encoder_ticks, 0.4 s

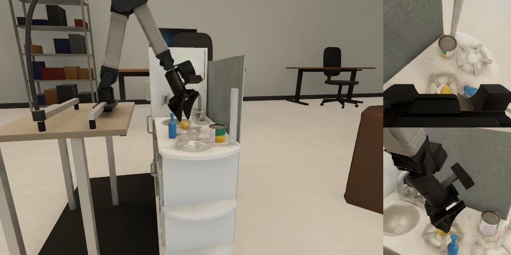R joints 2 104 40 -3 26 43, 308 -35 67, 36 -42 -83, -72 -69 4, 54. Camera 163 -946 281, 19 94 -27, 98 -19 0
2074,3236,2503,2010,2342,2534,54

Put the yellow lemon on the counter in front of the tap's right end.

2061,3308,2508,2062,2306,2548,48
